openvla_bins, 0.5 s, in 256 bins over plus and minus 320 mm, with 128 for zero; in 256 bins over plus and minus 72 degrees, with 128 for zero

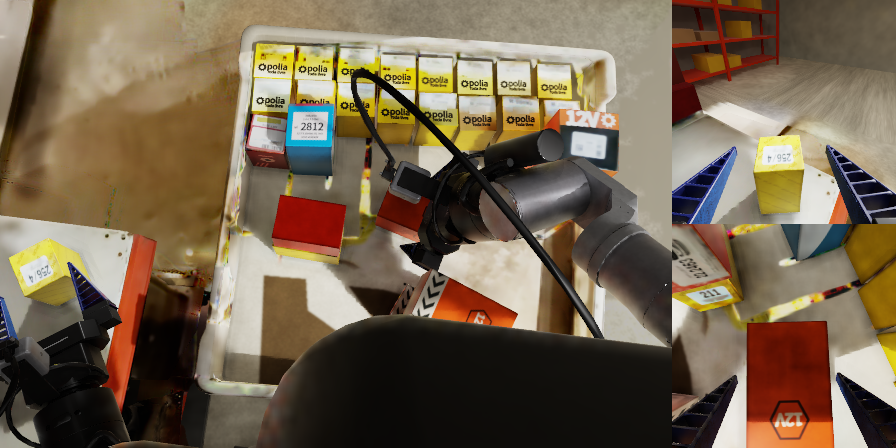R 118 -14 1001, -43 4 90, 38 -90 22, 101. L -364 76 837, -44 -83 34, 89 -44 7, 91. Camera 1014, 0 -23 -97

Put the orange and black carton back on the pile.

128 128 128 128 129 128 69 128 128 128 128 128 128 227
